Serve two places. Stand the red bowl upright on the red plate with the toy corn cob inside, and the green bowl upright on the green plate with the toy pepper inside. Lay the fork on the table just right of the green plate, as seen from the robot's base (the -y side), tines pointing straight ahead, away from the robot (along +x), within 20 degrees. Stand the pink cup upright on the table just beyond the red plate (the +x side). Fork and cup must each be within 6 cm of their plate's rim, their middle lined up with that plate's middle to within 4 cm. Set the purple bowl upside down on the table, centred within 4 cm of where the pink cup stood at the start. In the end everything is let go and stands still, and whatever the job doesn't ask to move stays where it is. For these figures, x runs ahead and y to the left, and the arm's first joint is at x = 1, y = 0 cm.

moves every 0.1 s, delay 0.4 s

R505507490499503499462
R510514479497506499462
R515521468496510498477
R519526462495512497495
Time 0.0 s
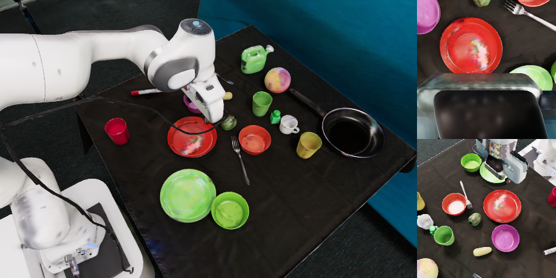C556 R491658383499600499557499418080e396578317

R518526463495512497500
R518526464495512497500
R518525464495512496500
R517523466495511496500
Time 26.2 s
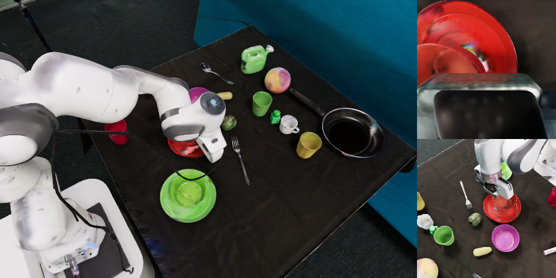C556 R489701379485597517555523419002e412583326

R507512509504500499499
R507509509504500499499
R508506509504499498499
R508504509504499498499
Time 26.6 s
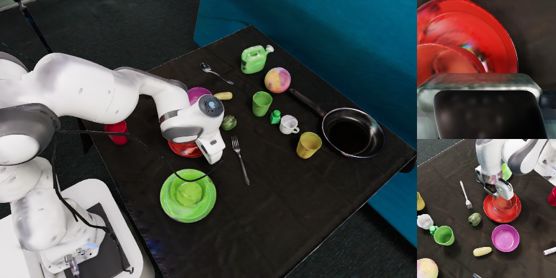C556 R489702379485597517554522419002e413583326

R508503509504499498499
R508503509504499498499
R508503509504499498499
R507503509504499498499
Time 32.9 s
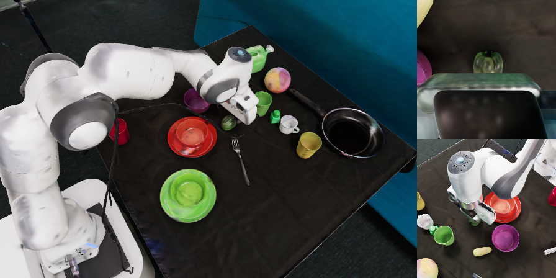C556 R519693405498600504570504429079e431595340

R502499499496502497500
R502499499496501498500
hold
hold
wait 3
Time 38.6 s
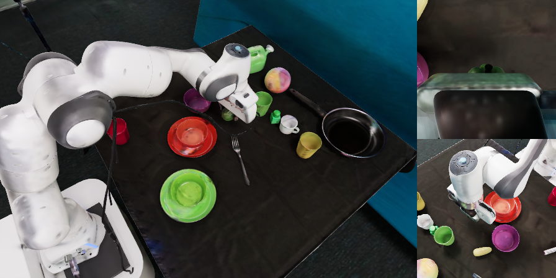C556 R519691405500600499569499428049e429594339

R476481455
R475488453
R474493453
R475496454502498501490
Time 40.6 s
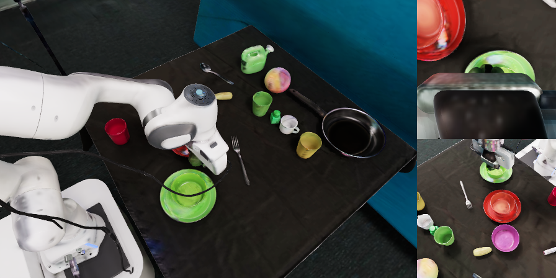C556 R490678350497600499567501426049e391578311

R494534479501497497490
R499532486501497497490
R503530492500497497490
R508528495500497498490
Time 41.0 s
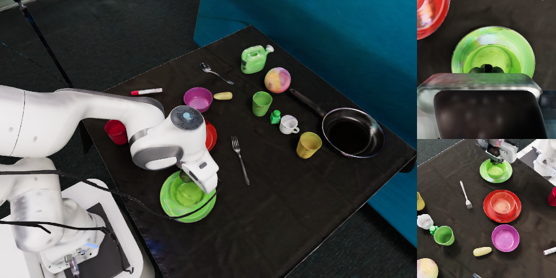C556 R483684338497600499567501426049e384578307

R511526497499497498490
R512520497499497498490
R513517497500497498490
R512514498500497498490
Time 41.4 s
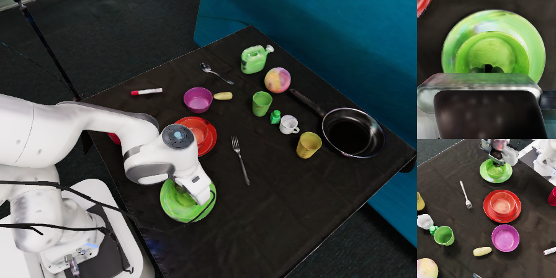C556 R479693335498600500567501426049e385578307

R511512498500497498490
R511512498
R510512498
R510512499
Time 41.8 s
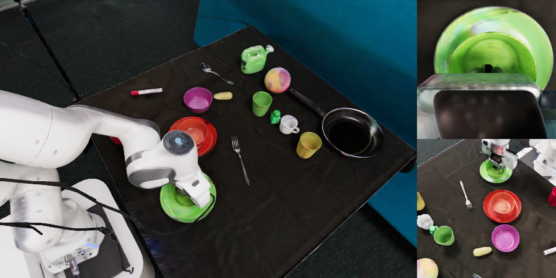C556 R480700334499600500567501426049e390578309

R510511499
R510508499
R510506499
R510503499
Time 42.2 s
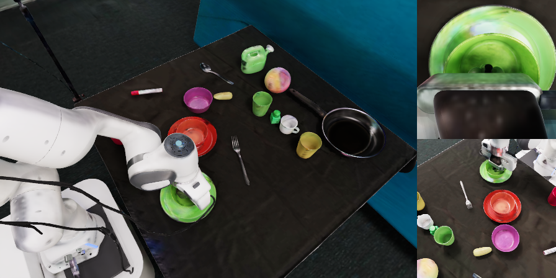C556 R480703334499600499567500426049e393578310

R510502500
R510502500
R510502500
R510502500
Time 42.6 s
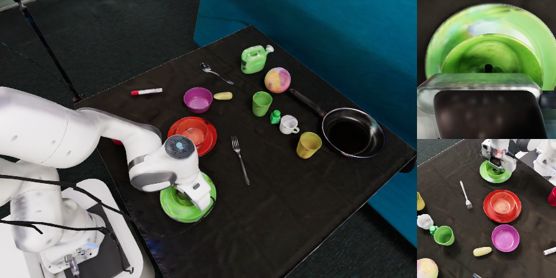C556 R480704334499600499568500426049e394578311

R510502500
R510502500
R509502499
R507501500
R506500500
R506499501
R505498501
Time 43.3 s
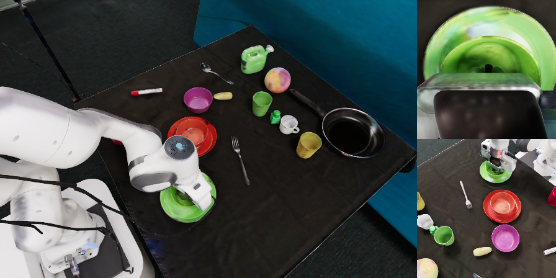C556 R481705334500600499569499428049e395578311

R505498501
R505499501
R505499501
R505499501
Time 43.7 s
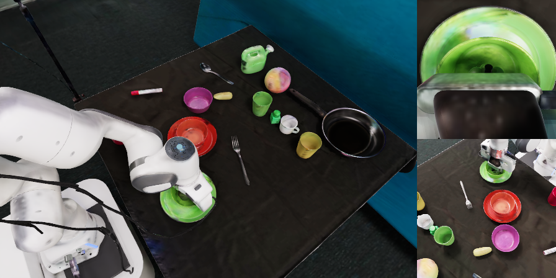C556 R481705334500600499569499428049e396578312

R505499501
R505498501
R504499501
R502499501
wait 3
R501499500501501501514
R501499500500500501512
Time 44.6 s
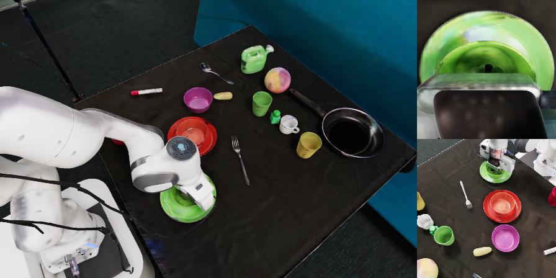C556 R482705334501600499569499428049e397578312

R500500500500500501509
hold
hold
hold
R500484500
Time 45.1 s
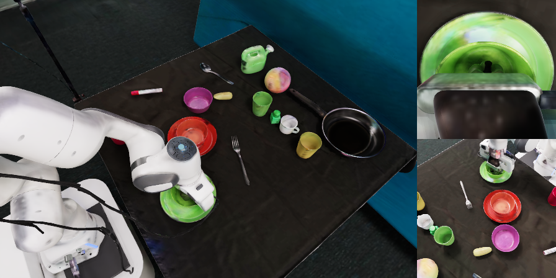C556 R482705334501600500569500428059e397578312

R500468500
R501456501500495500486
R500448502500489499486
R504455509500482499493
R508466515500477499500
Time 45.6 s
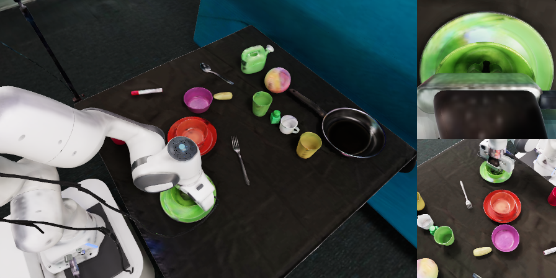C556 R483704334499600500569500428059e395578311

R516482524499476499500
R523494530499477500500
R524501529498480501500
R529507531498482502500
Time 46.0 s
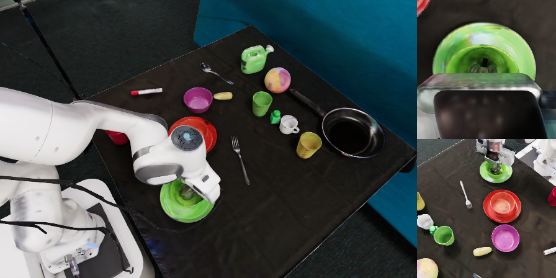C556 R486693336500600501577501436046e391578310

R532511532498483502500
R533511532498483502500
R535512534499482502500
R536511535499480501500
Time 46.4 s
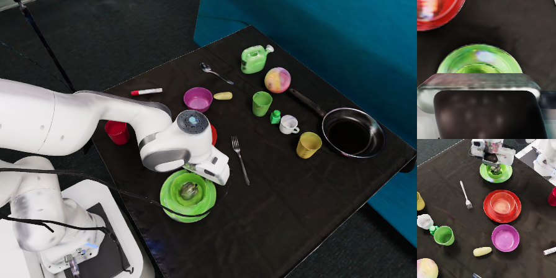C556 R492689345502600501591499458046e396578312

R531509531499483501500
R530509532499482501500
R530509533499481501500
R526508530499483501500
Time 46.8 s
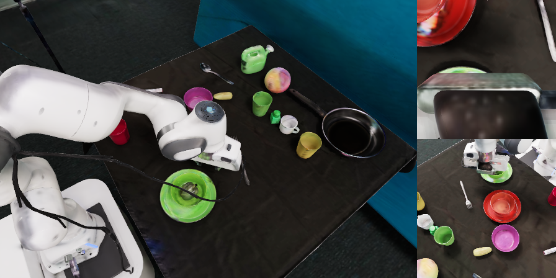C556 R500692353501600501596499474046e405580318

R526507529499484501500
R524507527499485502500
R521505525499486502500
R518504522499489502500
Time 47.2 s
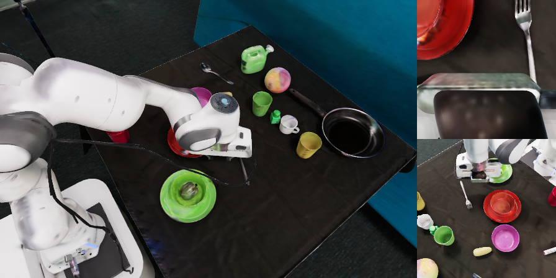C556 R510695361501600501600499493046e415583324

R513503517499492501500
R510502513500493501500
R508501511500494501500
R507500510500495501500
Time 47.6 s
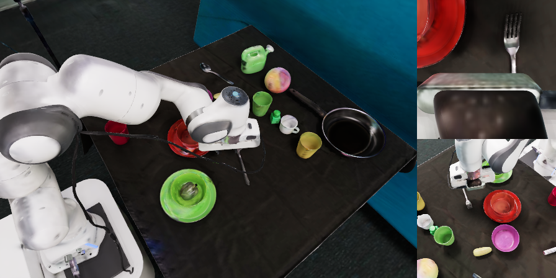C556 R517698369501600500599499510046e422587330

R507499510500496501500
R506500510500496502500
R506500510500496502500
R505500508499496502500
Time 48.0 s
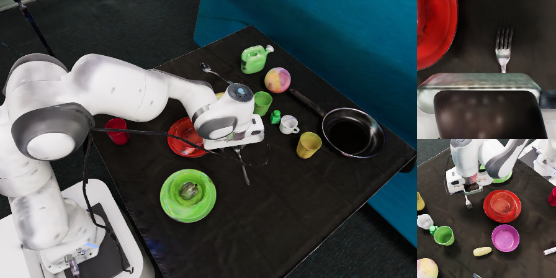C556 R520699372501600500599499517046e425589332

R504500506499497501500
R502499504
R501499502
R500498501
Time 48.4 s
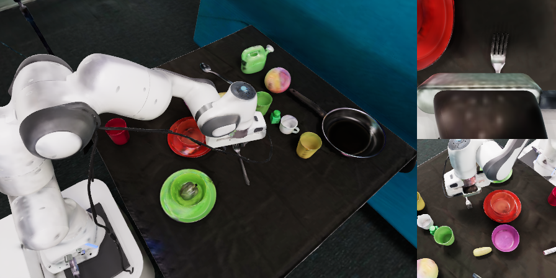C556 R522699374501600500598499521046e427591333

R499497501
R499497501
R499497501
R499497501
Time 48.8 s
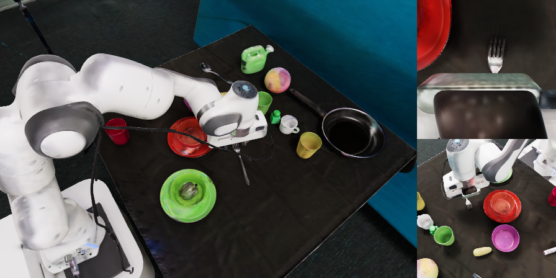C556 R523699375501600500597499523046e428591334

R499498501
R499498501
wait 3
R501499498
R501499498
hold
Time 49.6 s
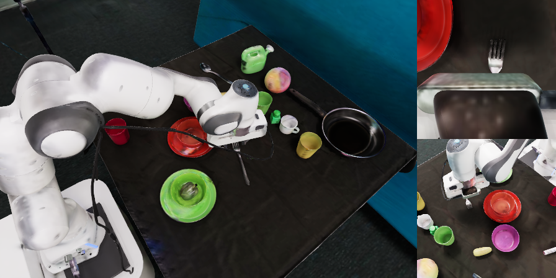C556 R523699376500600500597500523046e428591334

hold
hold
hold
R501501497
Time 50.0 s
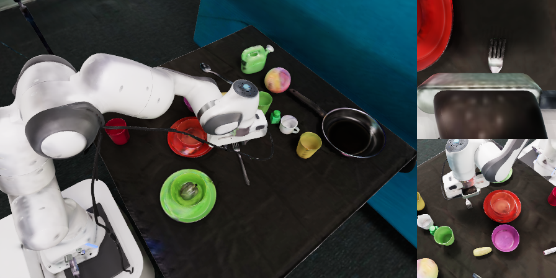C556 R523699376500600500597500523046e428591334

R503503495
R503504495
R504505494
R504506493
R504506494
R505507494
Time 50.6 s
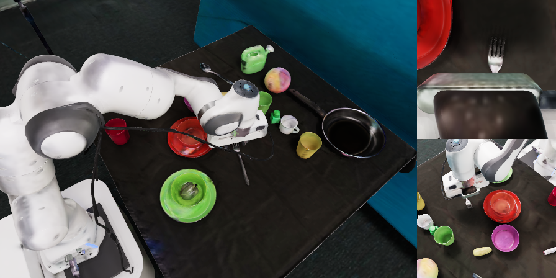C556 R523699375500600500597500523046e428591333

R506507493
R506506494
R507507494
R507507494
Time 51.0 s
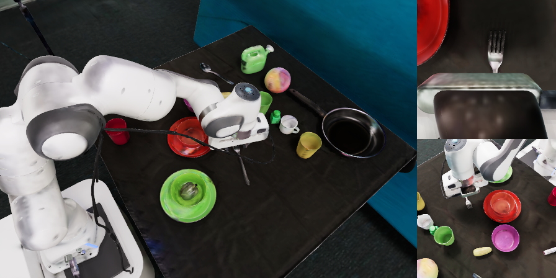C556 R524700373499600499598501522046e429592333

R507507495
R507507495
R508507494
R508507495
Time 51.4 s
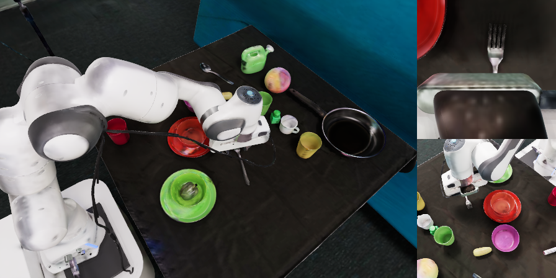C556 R525701371499600499598502522046e430592333

R508507495
R508508495
R507508496
R507510496
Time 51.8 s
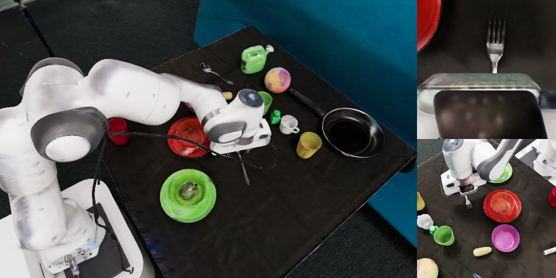C556 R526703369498600499597502522046e431593333

R506511497
R506510498
R505511499
R505511500
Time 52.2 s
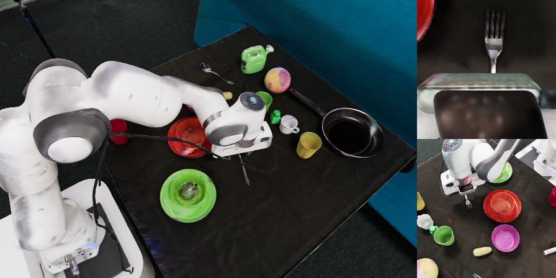C556 R526704368498600499597502522046e432593333

R504510500
R504511501
R504511501
R504510501
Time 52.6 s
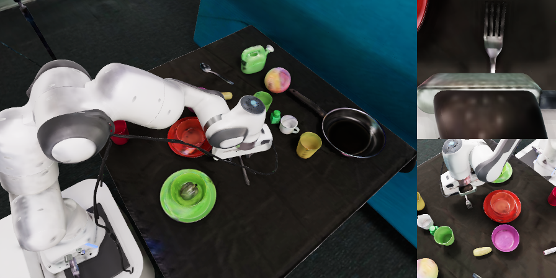C556 R527707367498600498597502522046e433594333

R503510501
R503509501
R503509501
R503509501
